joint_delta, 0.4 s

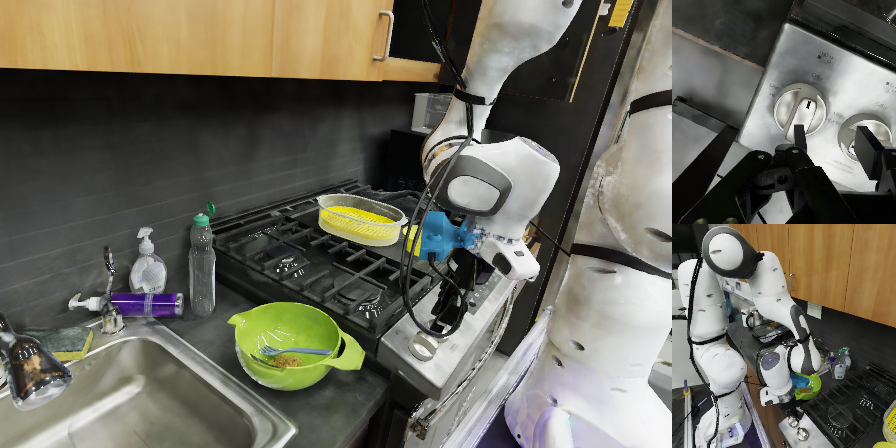R joints 15 1 -27 -168 133 175 8, 229 -100 97, 24 2 -97, 43 -90 9, 42. Camera 17 528 522, 55 -74 -38, -77 -63 11

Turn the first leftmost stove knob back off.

R485502473490405478320499
